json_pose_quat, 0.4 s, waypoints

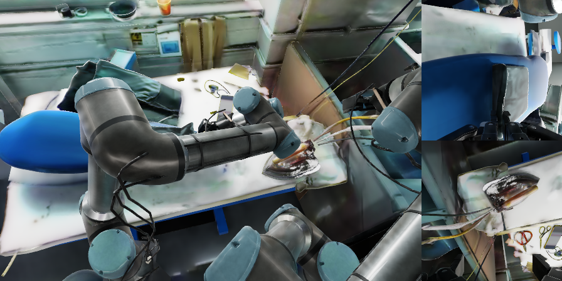R 377 -367 415, 48 0 -88, 0 100 0, 88. L 416 111 184, 0 83 -55, 0 55 83, 9. Camera -126 40 972, 56 2 -83, 5 -100 1
{"right": {"position": [0.377, -0.367, 0.415], "rotation": [0.247, 0.001, 0.969, 0.001], "gripper": 0.088}, "left": {"position": [0.416, 0.111, 0.184], "rotation": [0.001, 0.000, -0.881, -0.472], "gripper": 0.009}}

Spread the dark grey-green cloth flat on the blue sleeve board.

{"left": {"position": [0.415, 0.105, 0.179], "rotation": [0.002, -0.003, -0.872, -0.489], "gripper": 0.000}}
